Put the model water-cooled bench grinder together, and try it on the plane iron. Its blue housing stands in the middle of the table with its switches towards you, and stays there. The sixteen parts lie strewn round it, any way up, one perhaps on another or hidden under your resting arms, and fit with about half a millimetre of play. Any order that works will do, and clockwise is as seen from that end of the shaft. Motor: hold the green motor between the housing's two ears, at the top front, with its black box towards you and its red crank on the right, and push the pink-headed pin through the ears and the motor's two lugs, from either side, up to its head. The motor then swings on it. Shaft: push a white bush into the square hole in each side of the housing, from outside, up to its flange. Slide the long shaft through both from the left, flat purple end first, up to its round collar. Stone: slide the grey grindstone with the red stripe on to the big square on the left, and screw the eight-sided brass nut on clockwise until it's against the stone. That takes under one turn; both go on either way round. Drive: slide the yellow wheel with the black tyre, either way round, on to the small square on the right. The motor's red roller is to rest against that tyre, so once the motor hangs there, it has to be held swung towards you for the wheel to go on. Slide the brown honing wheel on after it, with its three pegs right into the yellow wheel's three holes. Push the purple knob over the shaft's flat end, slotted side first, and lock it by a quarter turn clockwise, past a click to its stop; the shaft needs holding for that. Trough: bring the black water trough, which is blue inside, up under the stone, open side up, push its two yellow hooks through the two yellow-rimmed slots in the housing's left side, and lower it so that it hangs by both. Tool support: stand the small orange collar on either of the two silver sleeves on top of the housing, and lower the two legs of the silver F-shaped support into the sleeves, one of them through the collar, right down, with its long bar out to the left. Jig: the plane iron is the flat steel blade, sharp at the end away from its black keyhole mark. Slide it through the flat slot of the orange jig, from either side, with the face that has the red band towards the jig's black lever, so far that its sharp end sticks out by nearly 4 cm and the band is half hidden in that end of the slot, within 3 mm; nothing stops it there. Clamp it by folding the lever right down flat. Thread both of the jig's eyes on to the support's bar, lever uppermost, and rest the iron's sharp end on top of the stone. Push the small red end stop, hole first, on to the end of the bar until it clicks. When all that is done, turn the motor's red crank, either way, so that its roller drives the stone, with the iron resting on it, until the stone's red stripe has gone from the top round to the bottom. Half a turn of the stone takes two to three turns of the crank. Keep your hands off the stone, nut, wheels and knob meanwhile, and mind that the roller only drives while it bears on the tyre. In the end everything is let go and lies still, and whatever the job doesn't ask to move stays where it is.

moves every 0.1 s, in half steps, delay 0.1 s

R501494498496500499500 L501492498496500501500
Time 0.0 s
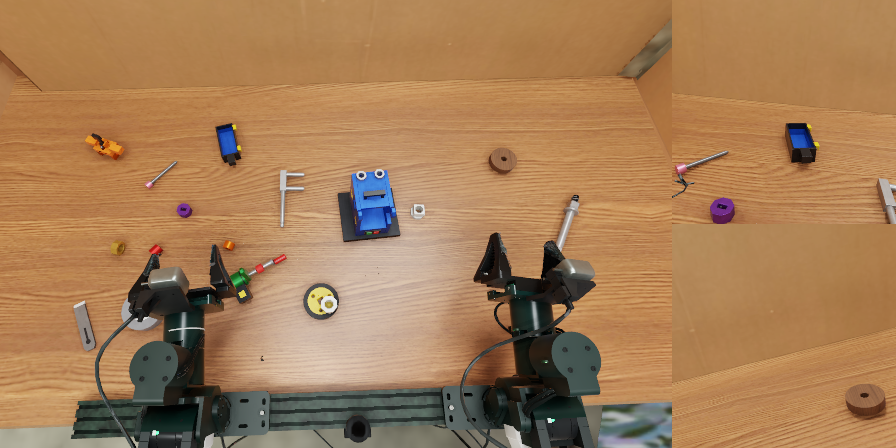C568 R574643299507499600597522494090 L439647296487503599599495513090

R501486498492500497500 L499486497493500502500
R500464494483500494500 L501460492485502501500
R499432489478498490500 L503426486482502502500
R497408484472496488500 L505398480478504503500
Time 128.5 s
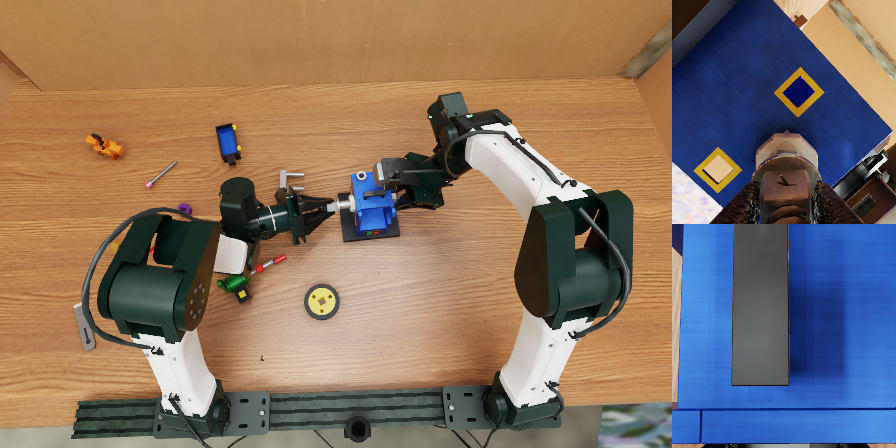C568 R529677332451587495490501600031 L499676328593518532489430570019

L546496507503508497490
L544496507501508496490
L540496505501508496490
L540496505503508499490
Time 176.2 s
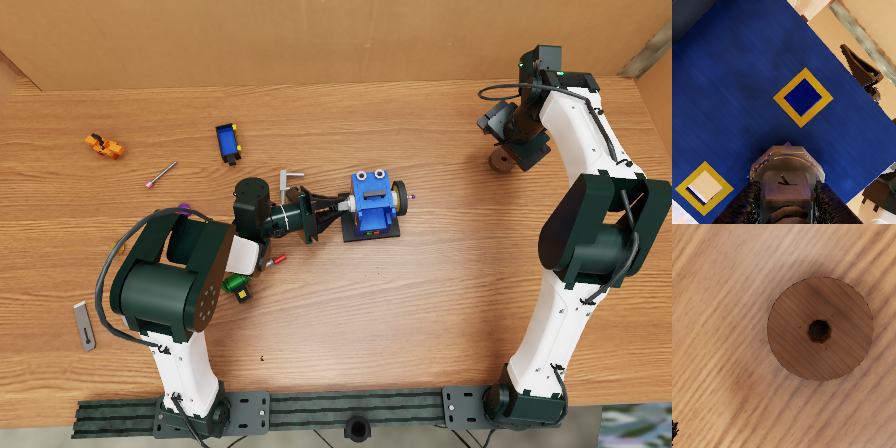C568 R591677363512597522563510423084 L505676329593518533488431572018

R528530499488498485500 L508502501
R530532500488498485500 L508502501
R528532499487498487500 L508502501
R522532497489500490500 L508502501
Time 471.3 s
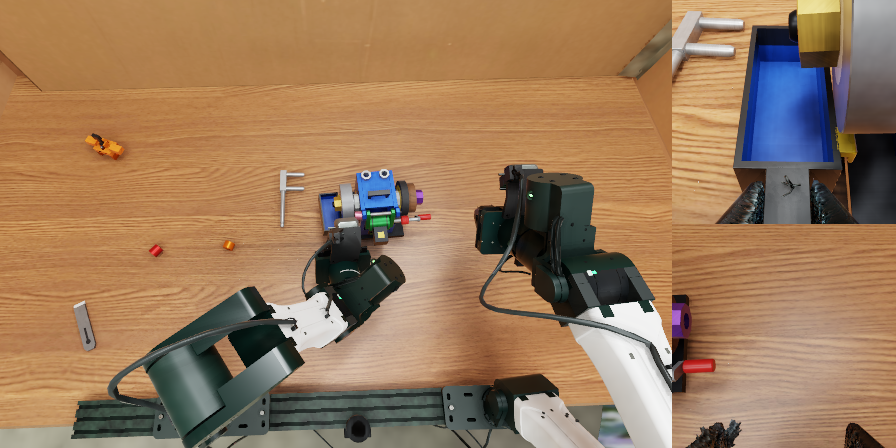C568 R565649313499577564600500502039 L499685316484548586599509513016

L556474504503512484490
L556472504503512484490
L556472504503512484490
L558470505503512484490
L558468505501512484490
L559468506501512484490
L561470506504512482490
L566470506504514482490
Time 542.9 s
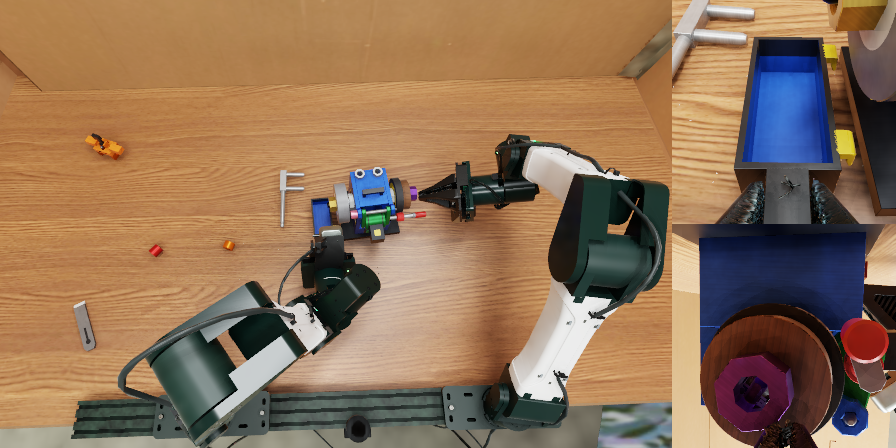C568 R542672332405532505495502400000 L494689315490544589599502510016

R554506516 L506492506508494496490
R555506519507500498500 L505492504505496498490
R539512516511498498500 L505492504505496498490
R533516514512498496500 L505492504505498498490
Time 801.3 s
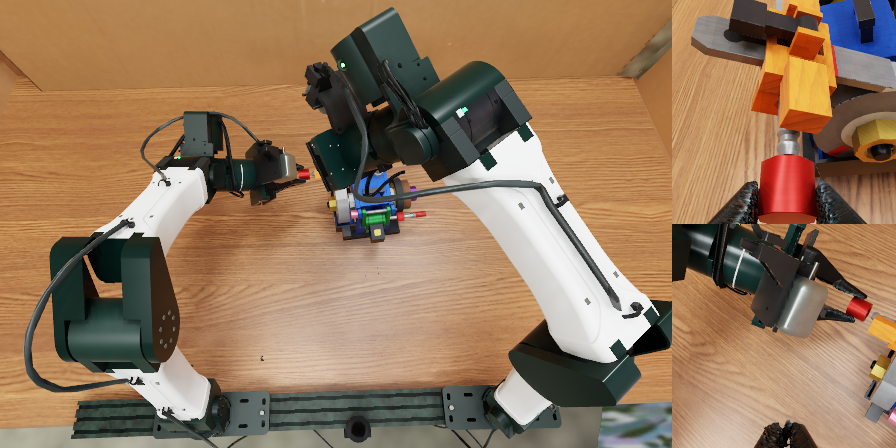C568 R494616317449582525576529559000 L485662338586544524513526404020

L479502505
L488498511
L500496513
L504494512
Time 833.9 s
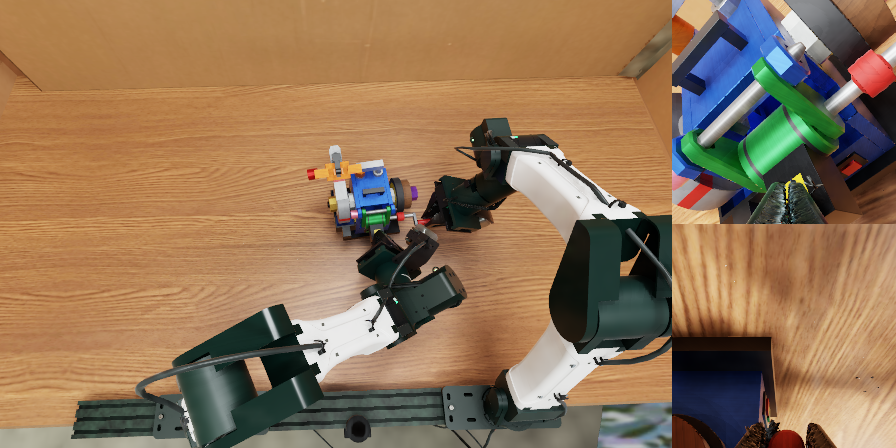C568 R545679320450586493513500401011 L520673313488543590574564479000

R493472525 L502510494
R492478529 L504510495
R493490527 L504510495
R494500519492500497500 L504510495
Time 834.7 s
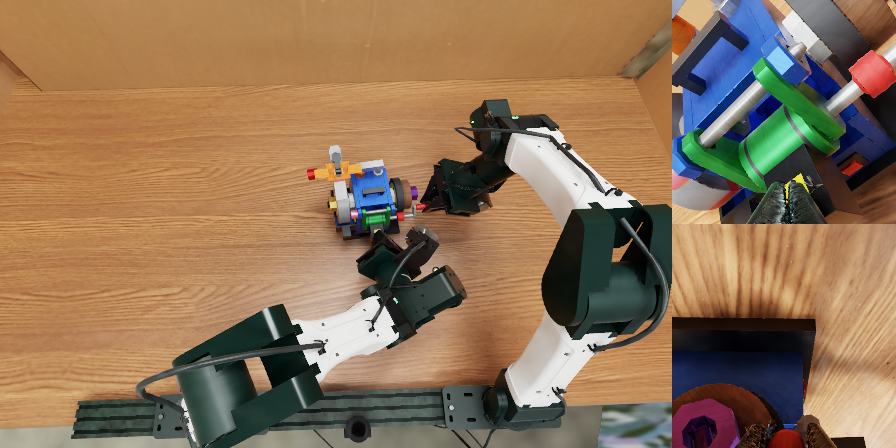C568 R544675327449586495513501401011 L520673313488543590574564479000

R494518513 L504510495
R494522511 L504510495
R494528506 L504510495
R495532502 L504510495
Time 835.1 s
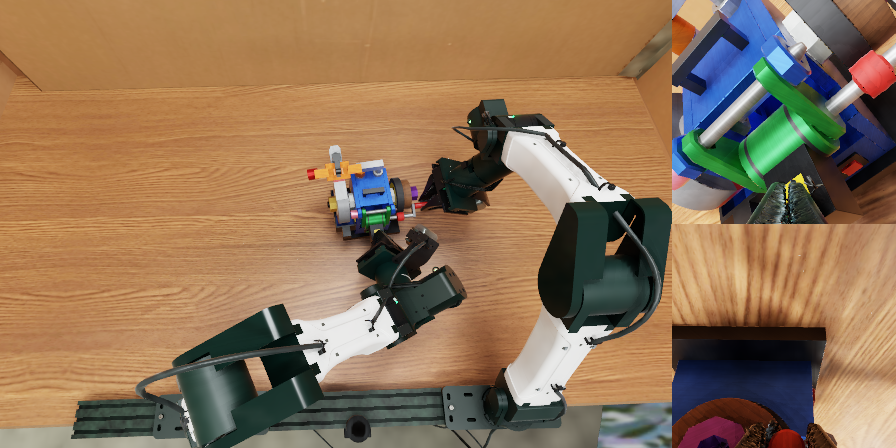C568 R544677329449586494513501401011 L520673313488543590574564479000

R495534496 L504510495
R499536491495502496500 L504510495
R503536486495502496500 L504510495
R503532480493502496500 L504510495
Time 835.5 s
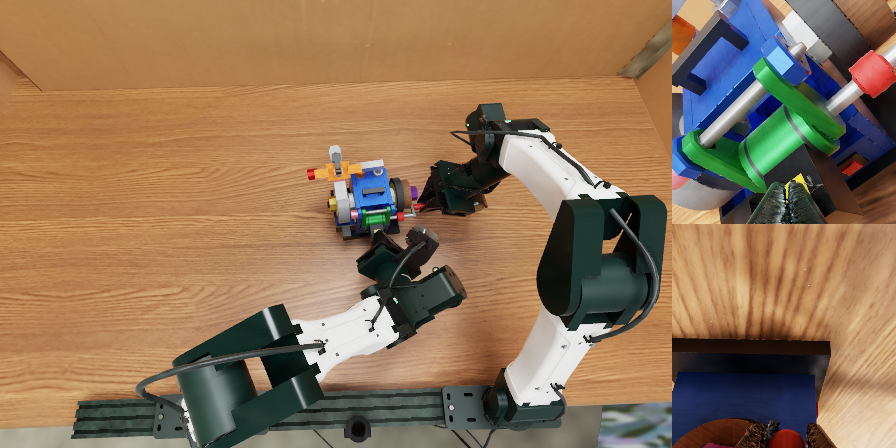C568 R544680329449586495513502401011 L520673313488543590574564479000

R502526475493502496500 L504510495
R504520470494502494500 L504510495
R505514468494502494500 L504510495
R506508464492502493500 L504510495
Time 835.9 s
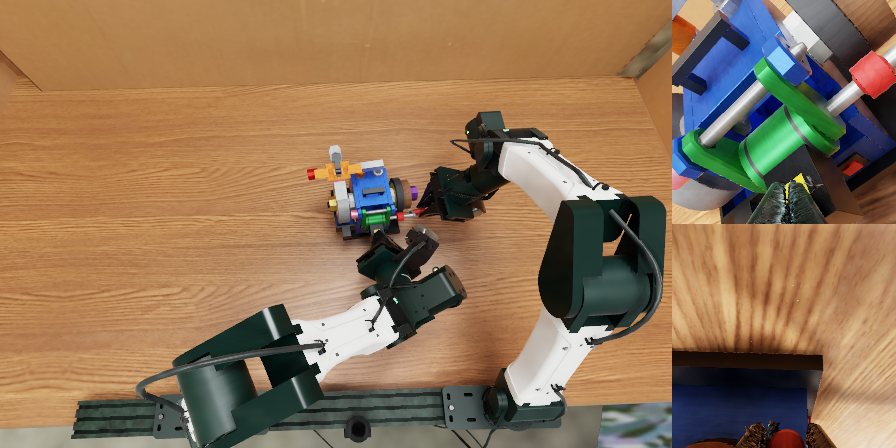C568 R544683328448585496513504401011 L520673313488543590574564479000

R505502460489502494500 L504510495
R505494460489502494500 L504510495
R507484462492502493500 L504510495
R505476468494502494500 L504510495
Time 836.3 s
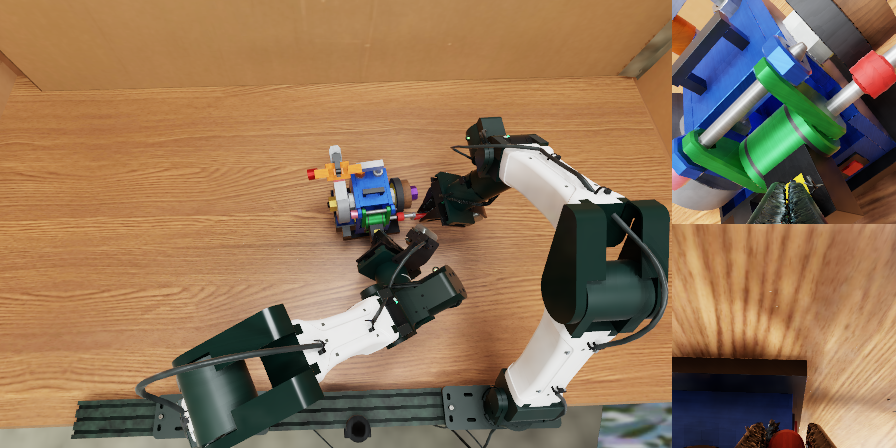C568 R545683325448586495513503401011 L520673313488543590574564479000

R503468472495502496500 L504510495
R502464475495502496500 L504510495
R502456482 L504510495
R498454493 L504510495
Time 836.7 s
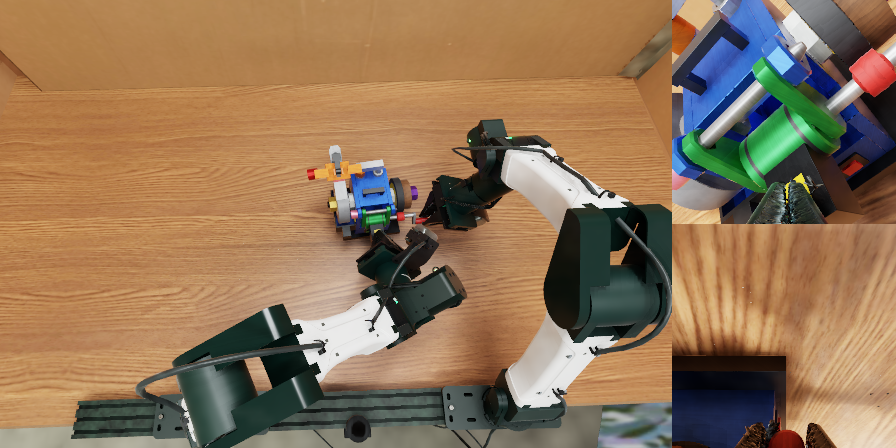C568 R545682322449586493513500401011 L520673313488543590574564479000

R495452502 L504510495
R493452514 L504510495
R492452523 L504510495
R491456531507500498500 L504510495
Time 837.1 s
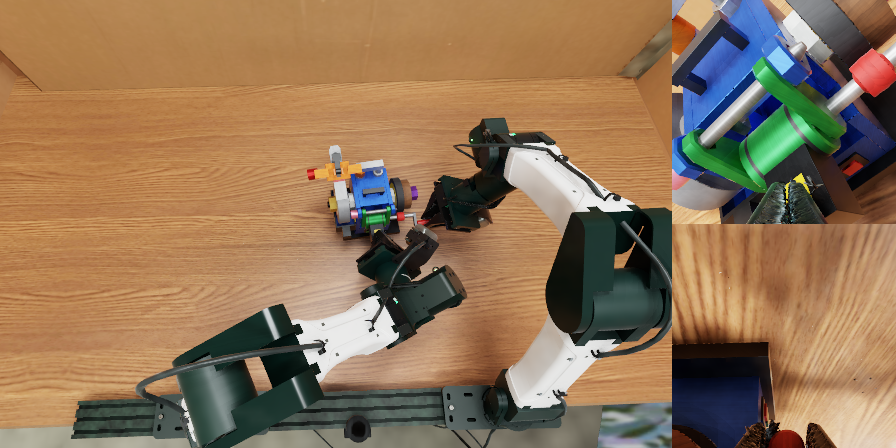C568 R545680320450586490513496401011 L520673313488543590574564479000

R491462539509500499500 L504510495
R491470537510500497500 L504510495
R491482539510500497500 L504510495
R492498529 L504510495
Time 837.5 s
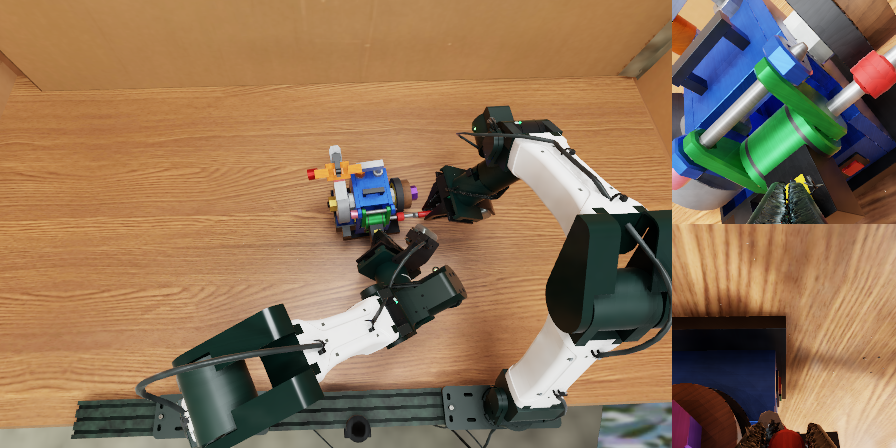C568 R545675324449586493513500401011 L520673313488543590574564479000

R493504514 L504510495
R493506514495500496500 L504510495
R493510514495502496500 L504512495
R494510513495502496500 L504510495
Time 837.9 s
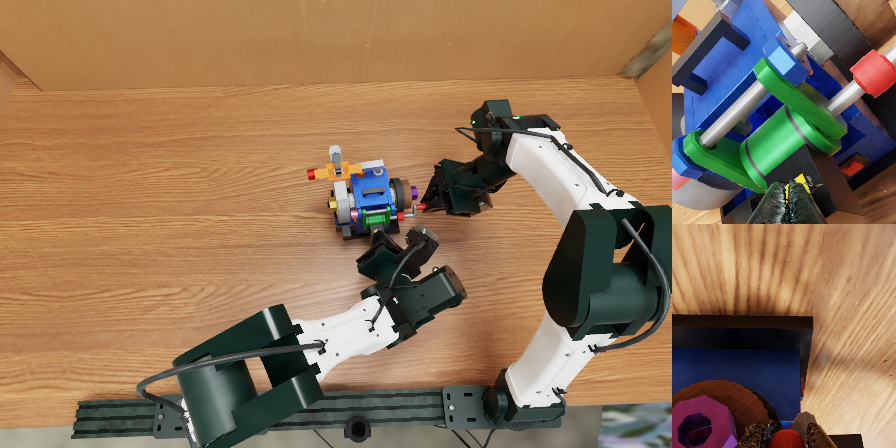C568 R544675327449586494513501401011 L520673313488543590574564479000

R495506509495502496500 L504512495
R494506506495500496500 L504512495
R494504504495502496500 L504510495
R494502504496502494500 L504512495
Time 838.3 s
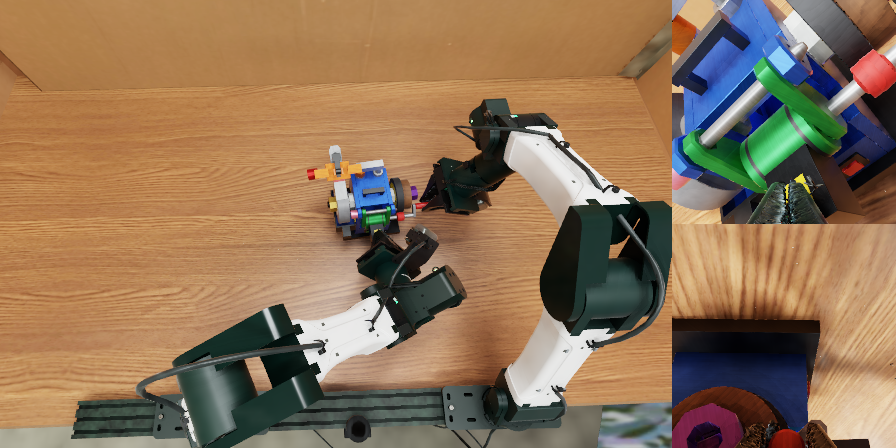C568 R544676328449586494513501401011 L520673313488543590574564479000

R495502502 L504512495
R495502502 L504510495
R499502504 L504510495
L504510495
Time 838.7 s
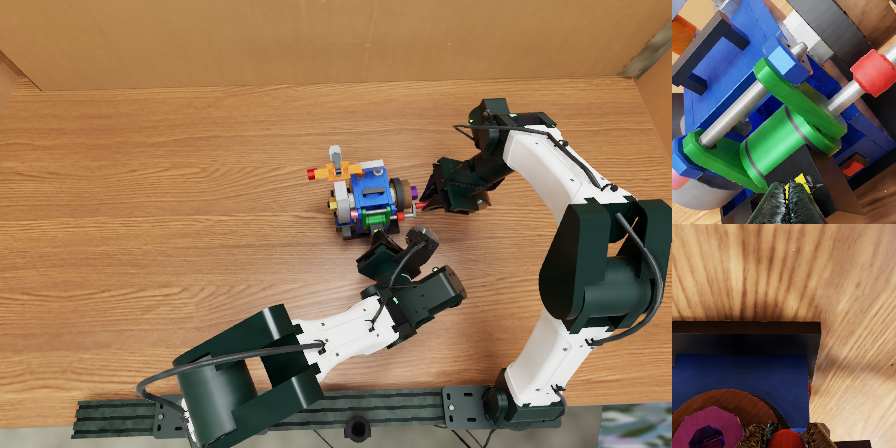C568 R544676328449586493513500401011 L520673313488543590574564479000

L504510495
L504510495
L504510495
L504510495
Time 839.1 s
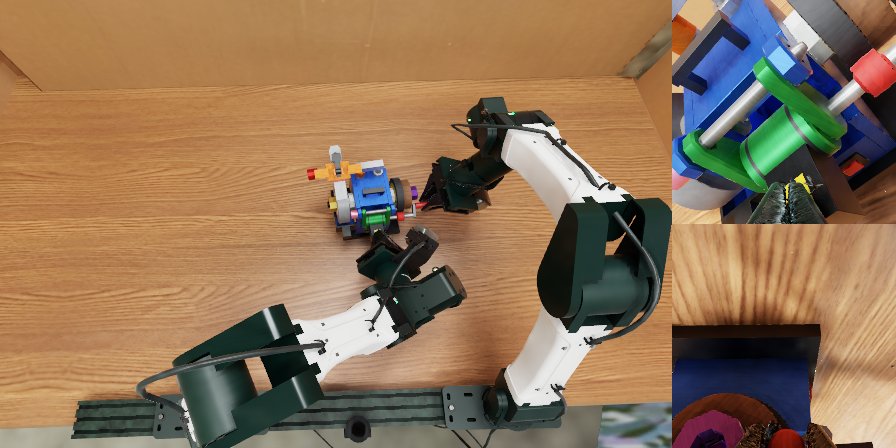C568 R544676328450587493512499401011 L520673313488543590574564479000

L504510495
L507504492
L508498488498504499500
L510480484499504497500
L507464479501502496500
L503452473505500487500
L498438474511496474500
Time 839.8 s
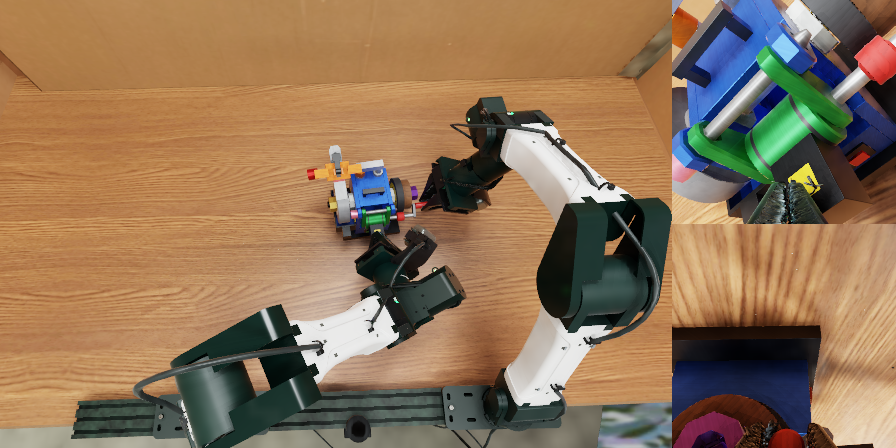C568 R544676328451587493512499401012 L519673312486544589572566478000

L489436471514494458500
L481436470518492449500
L479426474524488436500
L478420478527484433500
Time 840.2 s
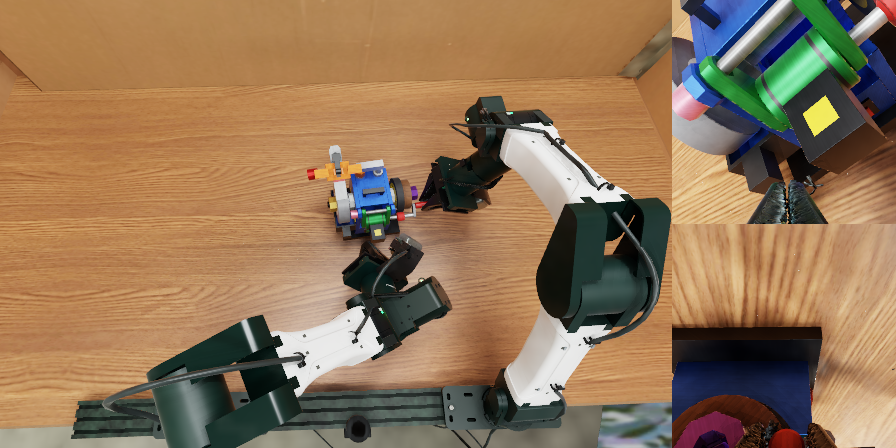C568 R544676329452587493513499401012 L513674307490547588579558479000

L474426476525484433500
L470432477525484433500
L474438485525482433500
L479444495523482432500
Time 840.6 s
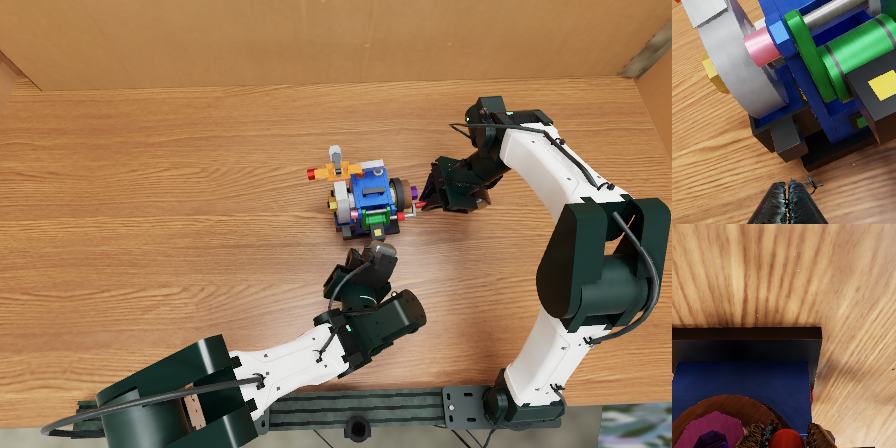C568 R544676329452587493513499401012 L507673304496543590593535487000

L491452508523482432500
L499458516523484434500
L499462527522484436500
L497472528518484443500
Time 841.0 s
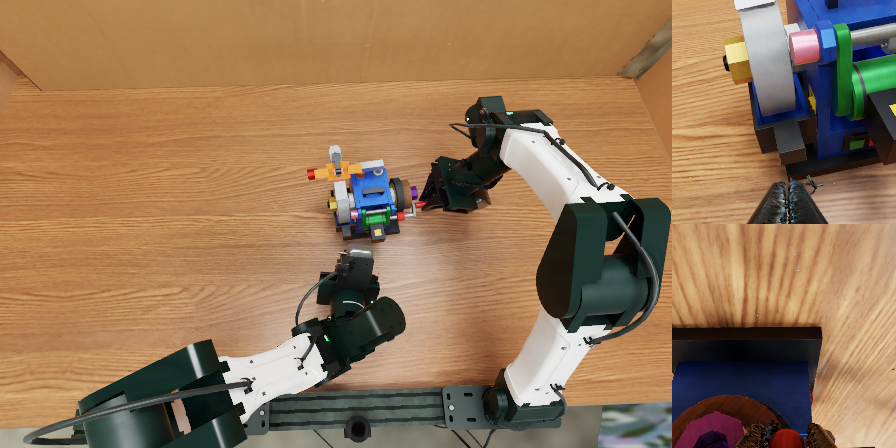C568 R544676329452587493513499401012 L505672304504537593600505494000

L497478520514488460500
L498472518513490462500
L500464519516490461500
L495466520516488459500
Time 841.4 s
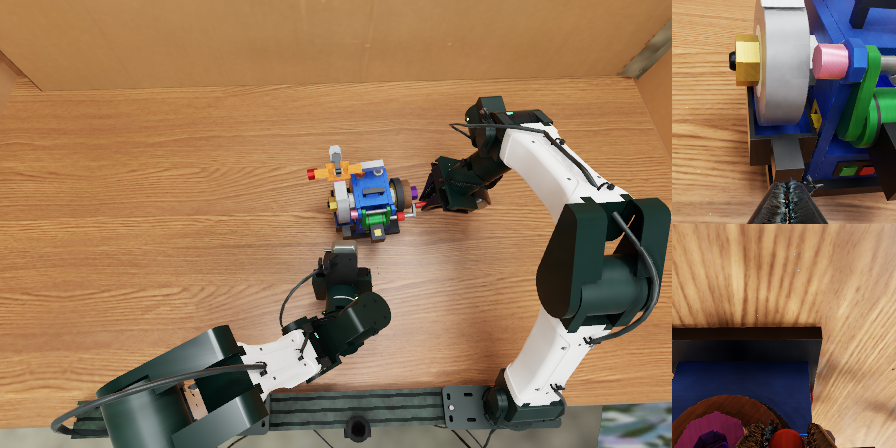C568 R544676329452587493513499401012 L504674307507533594599485498000

L497466514514490471500
L495466513514490471500
L495460515516490465500
L495462513515490469500
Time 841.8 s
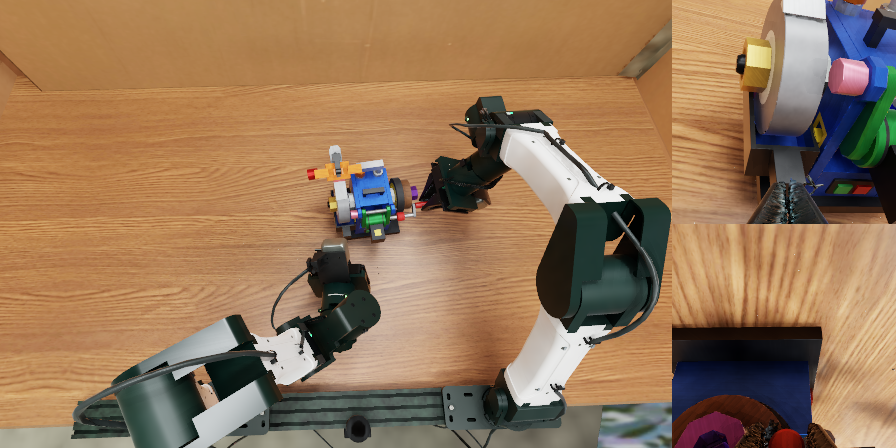C568 R544676329452587493513499401012 L503675309509529595596472499000

L494464511513490475500
L499460510514492477500
L499458508513492481500
L500460506511492487500
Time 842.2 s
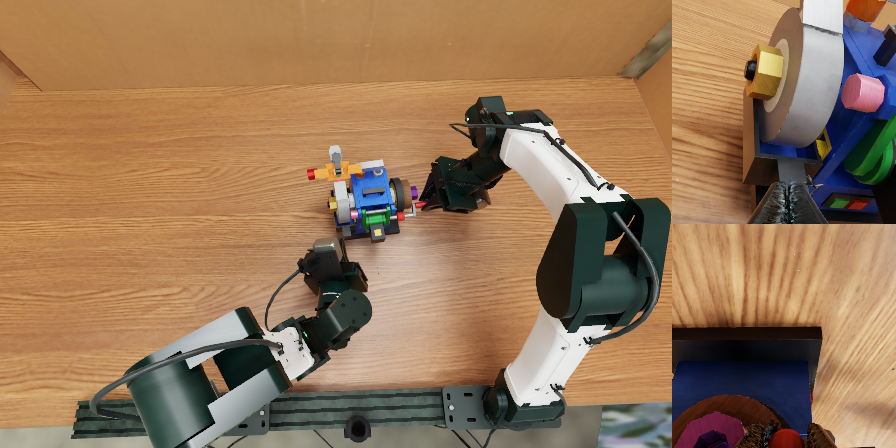C568 R544676329452587493513499401012 L502675310510526596593464500000

L502458507511492487500
L502458507511492487500
L502458507511492487500
L502458507510492489500
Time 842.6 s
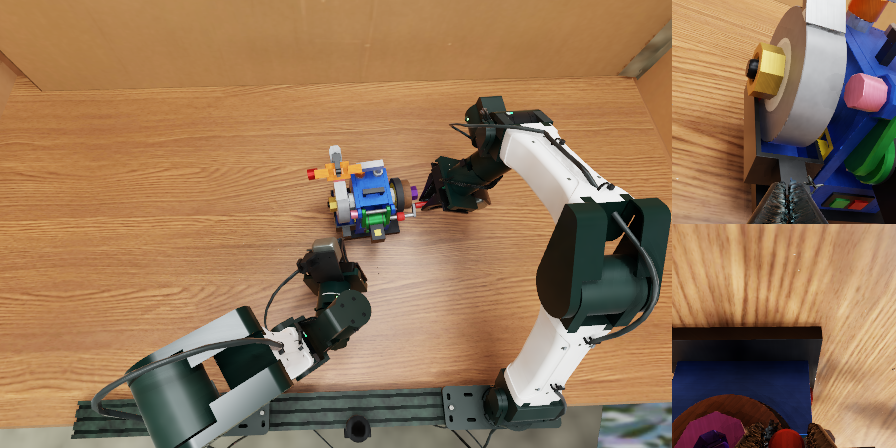C568 R544676329452587493513499401012 L502675310510526596593463500000

L502462505510494489500
L504466506510496491500
L505478504506498496500
L506488502
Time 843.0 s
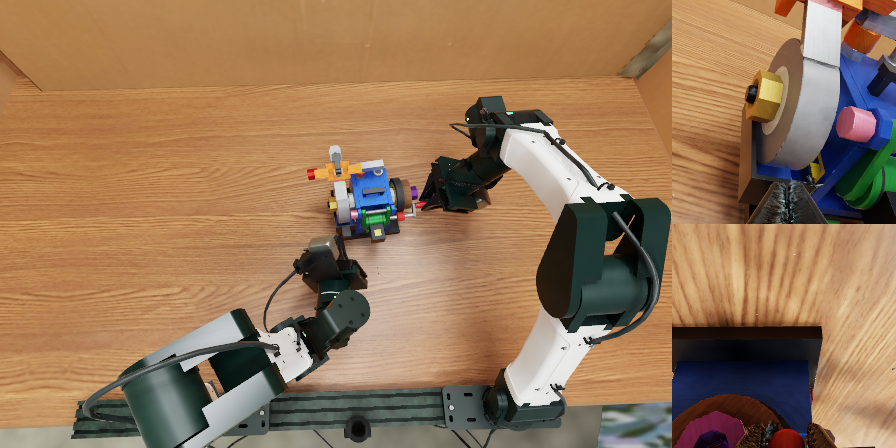C568 R544676329452587493513499401011 L501672311508522597591460502000

L506492500
hold
hold
hold
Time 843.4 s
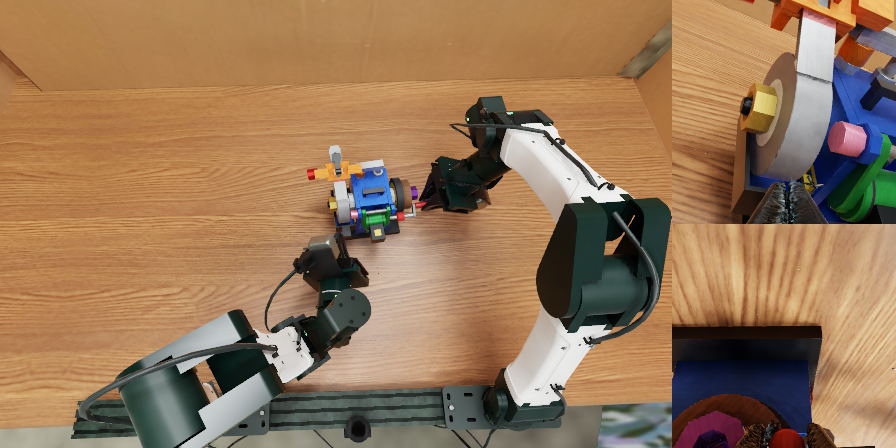C568 R544676329451587493513499401011 L501670311507521598591458502000

R498500499500500500490
hold
R500500500500500500519
R500500500500500500519
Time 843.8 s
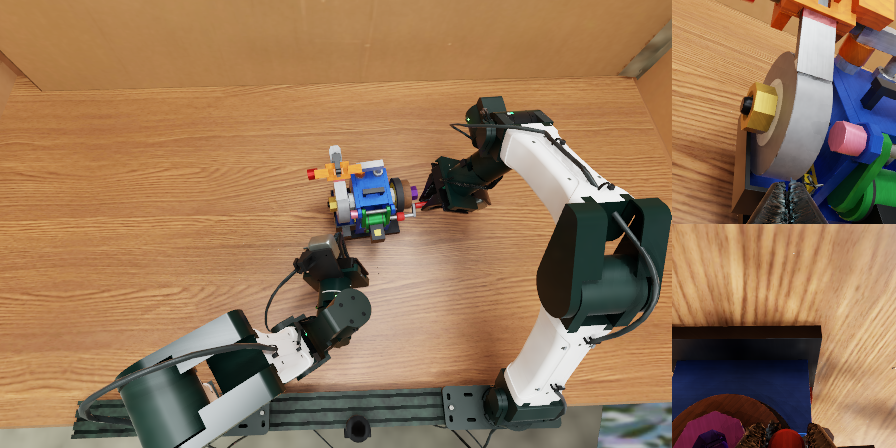C568 R544676329451587493513499401011 L501670311507521598591459502000

R503502499501500498514
R508506503502500494500
R508506503503498492500
R509506503503498492500
